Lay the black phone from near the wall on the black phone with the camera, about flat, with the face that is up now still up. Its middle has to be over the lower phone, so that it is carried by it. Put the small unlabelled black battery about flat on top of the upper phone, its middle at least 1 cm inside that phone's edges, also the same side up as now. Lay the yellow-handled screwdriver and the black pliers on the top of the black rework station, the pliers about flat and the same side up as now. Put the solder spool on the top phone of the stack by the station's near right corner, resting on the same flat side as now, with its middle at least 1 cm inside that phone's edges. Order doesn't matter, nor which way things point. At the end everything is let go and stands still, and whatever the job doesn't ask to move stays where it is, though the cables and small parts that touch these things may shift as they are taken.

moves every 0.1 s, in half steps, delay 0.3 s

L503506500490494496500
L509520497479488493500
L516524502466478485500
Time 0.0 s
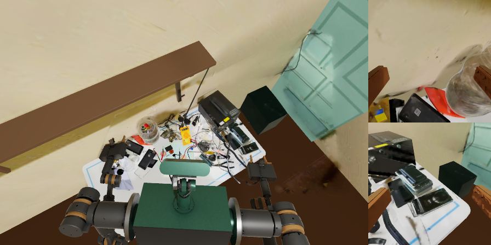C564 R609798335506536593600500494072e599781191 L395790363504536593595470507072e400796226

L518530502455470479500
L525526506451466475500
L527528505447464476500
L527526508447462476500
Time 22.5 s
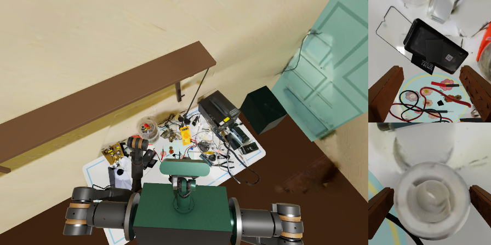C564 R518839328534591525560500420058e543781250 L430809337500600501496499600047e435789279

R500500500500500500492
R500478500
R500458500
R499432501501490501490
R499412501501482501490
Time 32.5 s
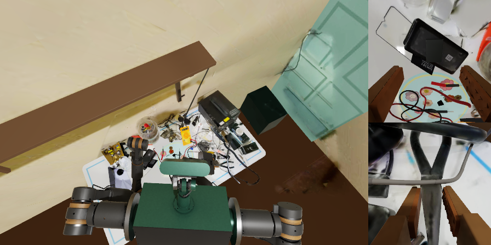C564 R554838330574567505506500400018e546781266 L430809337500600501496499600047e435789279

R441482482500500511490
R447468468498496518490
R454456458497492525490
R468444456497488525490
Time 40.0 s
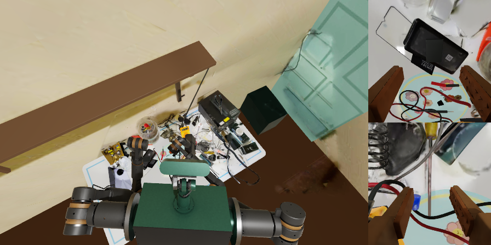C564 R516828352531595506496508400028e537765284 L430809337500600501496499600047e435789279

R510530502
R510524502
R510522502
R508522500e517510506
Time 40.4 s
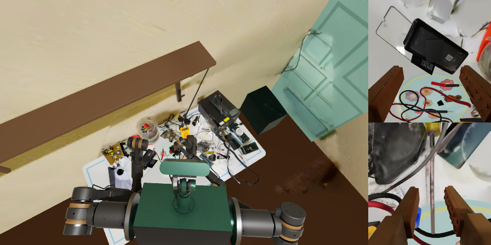C564 R518835353531595506493508401021e539767285 L430809337500600501496499600047e435789279

R506514500e514506506
R506504503
hold
hold
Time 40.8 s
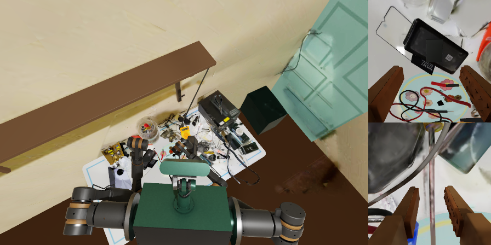C564 R519839353531595505493508401021e541768285 L430809337500600501496499600047e435789279

R500500500500500500480
R501500499500500500480
R503500500501502499488
hold
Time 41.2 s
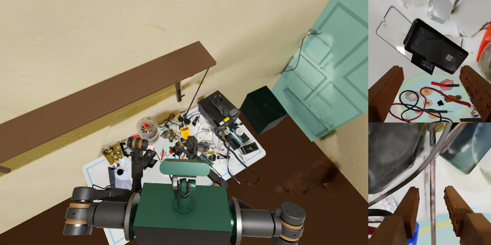C564 R519840353531595506493508401017e541768286 L430809337500600501496499600047e435789279

hold
hold
R483486502503498511497
R466470502505498523497
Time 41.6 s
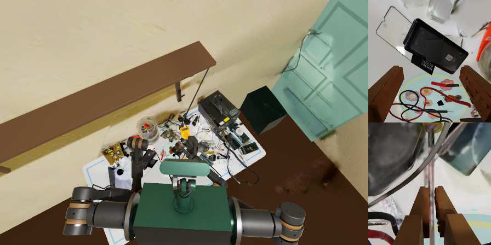C564 R520840354531595506492509401004e541768285 L430809337500600501496499600047e435789279

R456456501506498533497
R449448499508498540497
R451432495509500538497
R455418491509500533497
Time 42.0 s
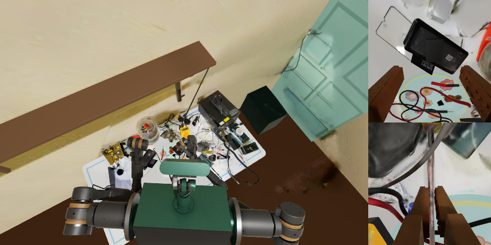C564 R515835354520598509493511401004e541770282 L430809337500600501496499600047e435789279

R469394488510500513497
R483376486510500496497e480476505
R513374504519484473497e492478524
R542380523526470455497
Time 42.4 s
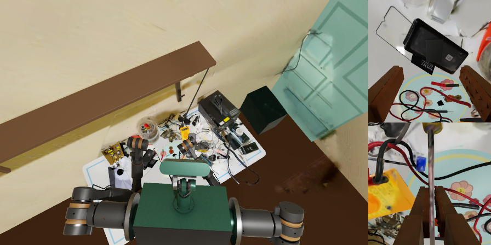C564 R506820353497599515491514401004e540772276 L430809337500600501496499600047e435789279

R570420549525468471497
R592460573520468489497
R607488583514472495497
R607494586513472496497
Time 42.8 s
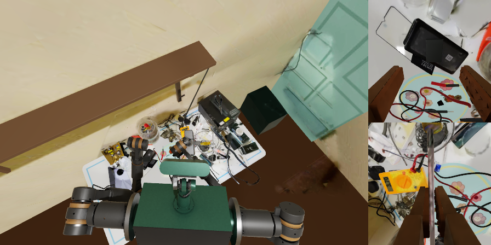C564 R510795355512595529510528405004e539769280 L430809337500600501496499600047e435789279

R610496586516474496497
R610498583516474496497e570526527
R610498583513474496497e567518527
R607498583511474497497
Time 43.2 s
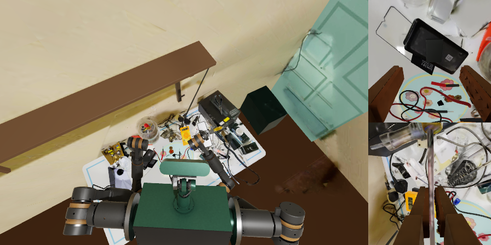C564 R532792372508590542533538413004e554775288 L430809337500600501496499600047e435789279

R602506583513474496497
R592514578513476496497
R562538565506488497497
R537556556
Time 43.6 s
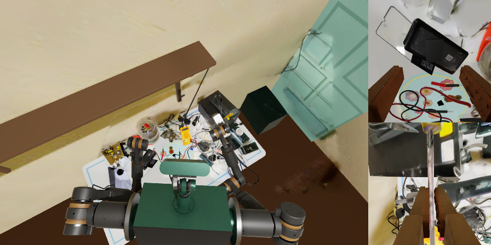C564 R556792393498585553554546429004e571779295 L430809337500600501496499600047e435789279

R515550536
R505534520
R503526511
R501522507
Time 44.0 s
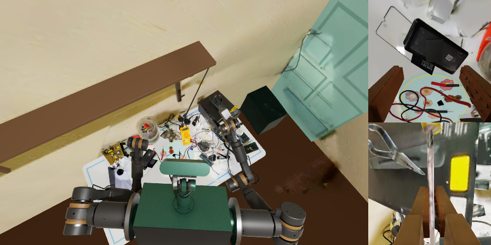C564 R564800404496583555558547433004e580780298 L430809337500600501496499600047e435789279

R503520503
R503520500
R501514499
R499504499
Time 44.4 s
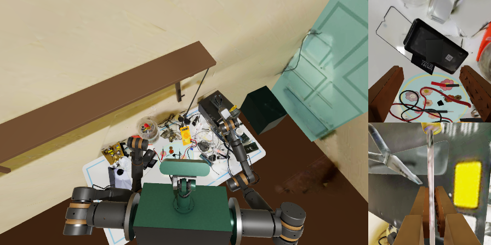C564 R564805407496583556558547434004e581780298 L430809337500600501496499600047e435789279

hold
hold
R501500499500500500514
R501500499500500500510
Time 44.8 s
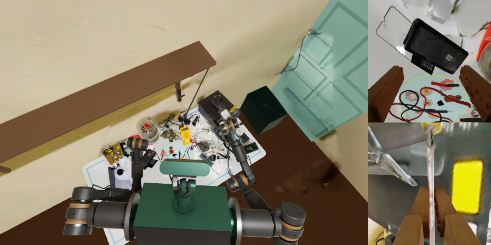C564 R564807407496583556558547434004e581781298 L430809337500600501496499600047e435789279

R500502500500500500505
hold
hold
hold
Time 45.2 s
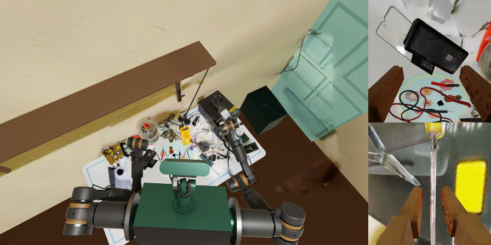C564 R564807407496583556558548434014e581781298 L430809337500600501496499600047e435789279

R502486493
R500472486
R502460482
R500452480
R500442477
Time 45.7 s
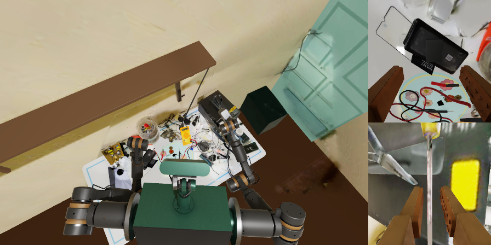C564 R565805405496583555558547433014e581780298 L430809337500600501496499600047e435789279

R501434475
R500448480
R499464487
R500482494
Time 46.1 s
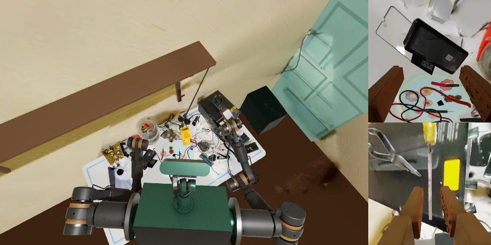C564 R566796401496584555558547433014e581780298 L430809337500600501496499600047e435789279

R500494500
hold
hold
hold
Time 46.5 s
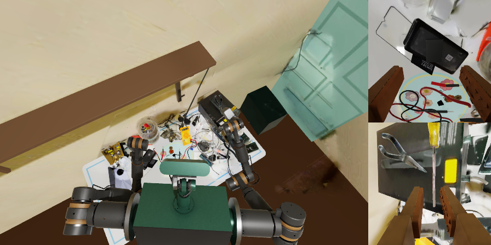C564 R566789398496583555558547433014e580779300 L430809337500600501496499600047e435789279

hold
hold
hold
hold
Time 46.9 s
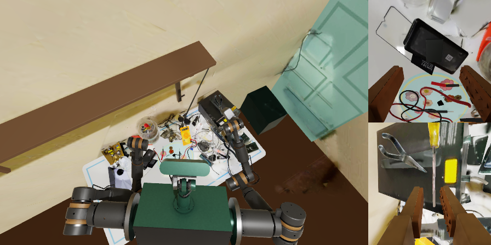C564 R566789398496583555558547433014e580779300 L430809337500600501496499600047e435789279

hold
hold
hold
hold
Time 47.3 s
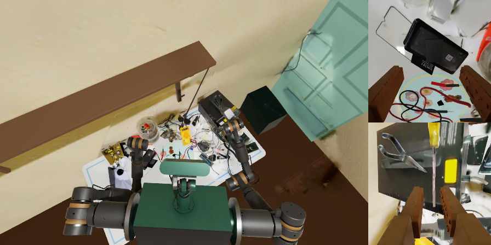C564 R566789398496583555558547433014e580779300 L430809337500600501496499600047e435789279

hold
hold
hold
hold
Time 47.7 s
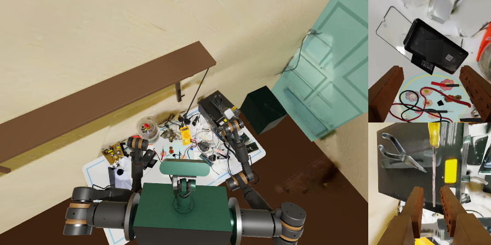C564 R566789398496583555558547433014e580779300 L430809337500600501496499600047e435789279

done
